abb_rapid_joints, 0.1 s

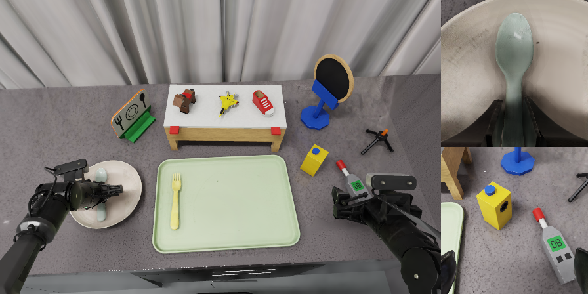R joints -12 38 -41 15 46 -16, 227 -302 168, 79 -1 -61, -2 -100 -1, 96. L joints 6 76 -43 2 38 -9, 290 326 20, 39 8 -92, 22 -97 1, 15. Camera 4 -2 722, 53 0 -85, -2 -100 -1
T_ROB_R: MoveAbsJ [-11.7,38.0,-41.0,14.9,46.0,-16.5], vmax, fine, tool0;
T_ROB_R: g_MoveTo 96.0;
T_ROB_L: MoveAbsJ [6.5,76.3,-43.3,1.9,37.6,-9.4], vmax, fine, tool0;
T_ROB_L: g_MoveTo 15.4;

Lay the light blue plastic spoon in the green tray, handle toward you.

T_ROB_R: g_MoveTo 96.5;
T_ROB_L: MoveAbsJ [6.6,74.5,-46.2,1.8,43.0,-8.7], vmax, fine, tool0;
T_ROB_L: g_MoveTo 0.0;
